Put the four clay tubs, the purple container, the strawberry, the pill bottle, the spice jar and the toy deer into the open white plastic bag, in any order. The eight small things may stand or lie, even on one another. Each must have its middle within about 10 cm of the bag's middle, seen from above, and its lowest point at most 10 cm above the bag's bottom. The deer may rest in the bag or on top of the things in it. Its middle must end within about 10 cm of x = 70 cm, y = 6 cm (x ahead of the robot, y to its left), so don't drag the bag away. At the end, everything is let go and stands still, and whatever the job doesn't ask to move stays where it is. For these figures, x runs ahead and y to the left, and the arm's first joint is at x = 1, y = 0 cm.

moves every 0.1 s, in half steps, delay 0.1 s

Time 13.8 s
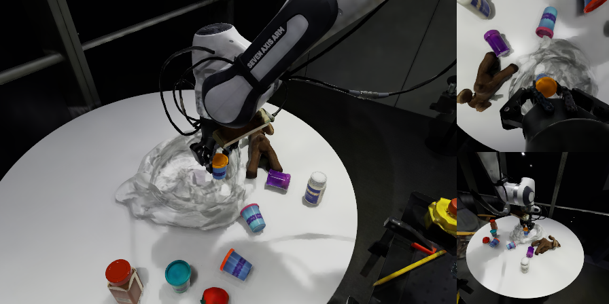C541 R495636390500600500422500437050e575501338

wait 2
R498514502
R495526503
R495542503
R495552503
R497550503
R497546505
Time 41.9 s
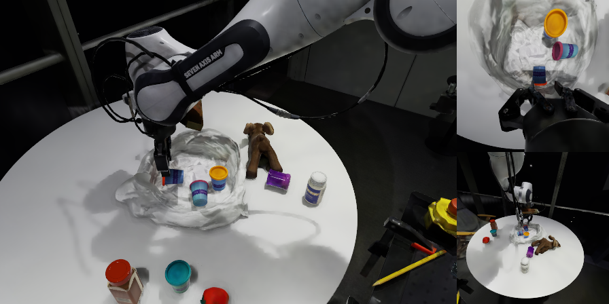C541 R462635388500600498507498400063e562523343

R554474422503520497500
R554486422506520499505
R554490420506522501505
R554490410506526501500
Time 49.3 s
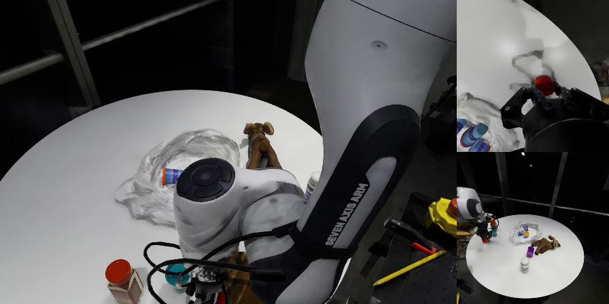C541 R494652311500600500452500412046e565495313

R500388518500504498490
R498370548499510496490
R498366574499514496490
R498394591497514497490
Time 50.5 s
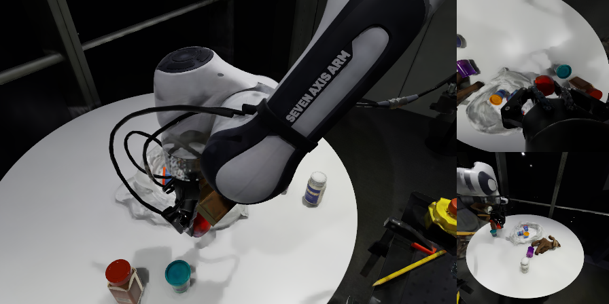C541 R485627341498600503433501425046e576488318

R484506567493510495490
R481504578493512495490
R485504559493508495490
R483504563493508495490
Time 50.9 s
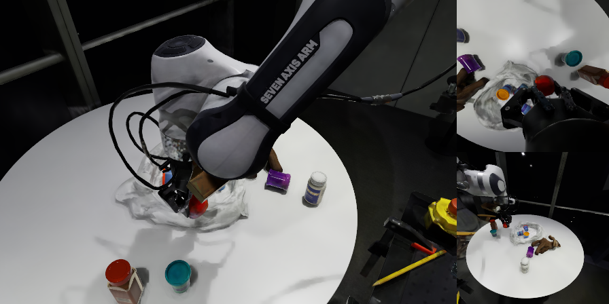C541 R483627351498600503429501430046e574491321

R482504566493510495490
R479504579491512498490
R483502559491508498490
R482504564491510498490
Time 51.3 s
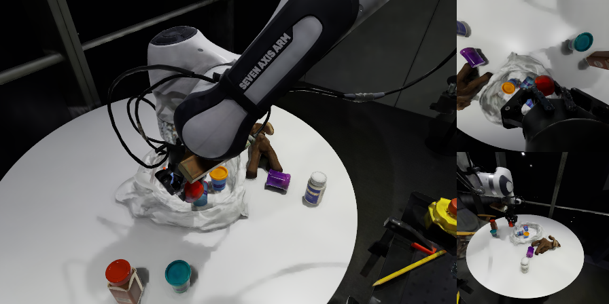C541 R480627363499600503424501435046e572495325

R480504568491510498490
R477504573491512498490
R476504583491514498490
R475506588491514498490
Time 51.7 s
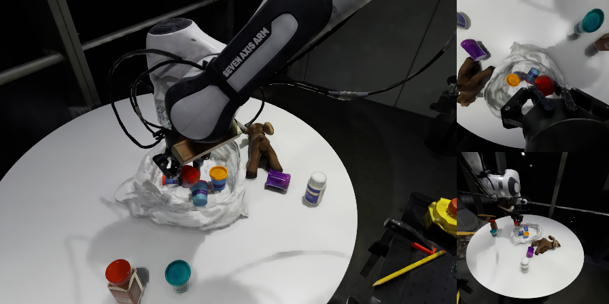C541 R477628374499600504419501441046e569499329

R476506575491514498490
R472508576491514498490
R470508578489514498490
R475506563489512498490
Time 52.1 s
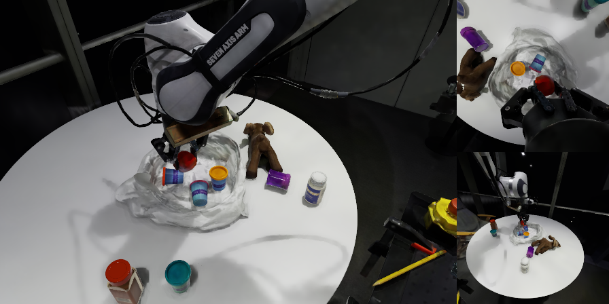C541 R474628387500600504415502447046e566506334

R476510567490514500490
R475512571492514500490
R474516574492516500490
R473520572492516500490
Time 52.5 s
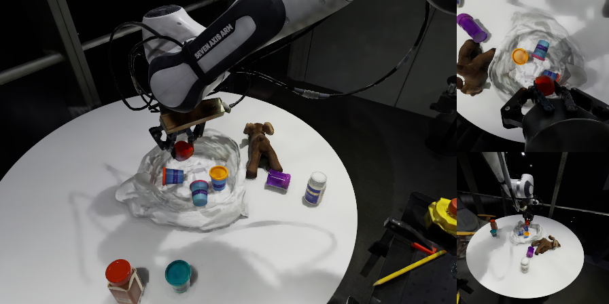C541 R471629398500600504412502453046e564513338

R478518550490512500490
R480526539490510500490
R485528532490510500490
R487524525490510500490
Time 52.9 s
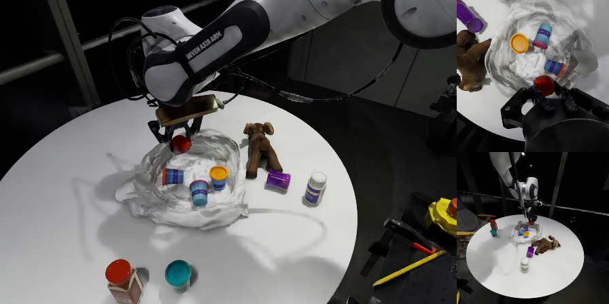C541 R468632406501600503410502457046e561522341

R491526516492508502490
R496526509492506502490
R498524502492504502490
R500520502492502502490
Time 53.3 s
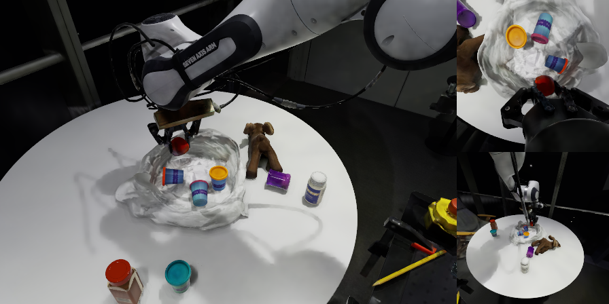C541 R467637408501600503409502459046e560527342

R500518502492502502490
R498518502492502502490
R498518502492502502490
R500514500492502502490
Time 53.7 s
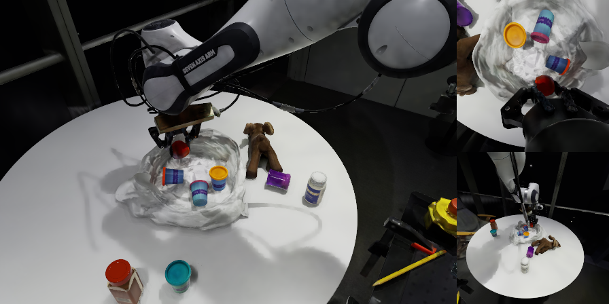C541 R467639408501600503409502459046e559529343

R500510500492502502490
R500504500492502502490
R500500500493502504490
R502498500492502502490
